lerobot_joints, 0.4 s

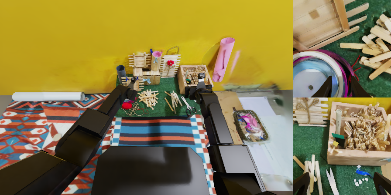R joints -5 8 2 -87 -1 0 40, 595 -255 160, 78 -6 -62, 2 -99 13, 89. L joints 24 -6 -24 54 13 -7 -49, 615 121 44, 39 -17 -90, -39 -92 0, 26. Torso joints 220. Base. Camera 220 23 692, 50 0 -86, 1 -100 0
{"right_j1.pos": -5.2, "right_j2.pos": 8.1, "right_j3.pos": 1.6, "right_j4.pos": -86.5, "right_j5.pos": -1.0, "right_j6.pos": 0.2, "right_j7.pos": 40.1, "right_grip.pos": 89, "left_j1.pos": 23.6, "left_j2.pos": -6.2, "left_j3.pos": -23.9, "left_j4.pos": 53.9, "left_j5.pos": 13.3, "left_j6.pos": -6.8, "left_j7.pos": -48.8, "left_grip.pos": 26, "t1.pos": 220.0, "forward.pos": 0.0, "left.pos": 0.0, "turn_left.pos": 0.0}

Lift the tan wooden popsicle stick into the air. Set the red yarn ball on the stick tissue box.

{"right_j1.pos": -8.6, "right_j2.pos": 7.9, "right_j3.pos": 5.8, "right_j4.pos": -84.6, "right_j5.pos": -1.2, "right_j6.pos": 4.8, "right_j7.pos": 54.3, "right_grip.pos": 60, "left_j1.pos": 22.7, "left_j2.pos": -6.2, "left_j3.pos": -23.1, "left_j4.pos": 59.4, "left_j5.pos": 13.3, "left_j6.pos": -5.5, "left_j7.pos": -53.6, "left_grip.pos": 36, "t1.pos": 220.0, "forward.pos": -0.1, "left.pos": 0.2, "turn_left.pos": 0.0}
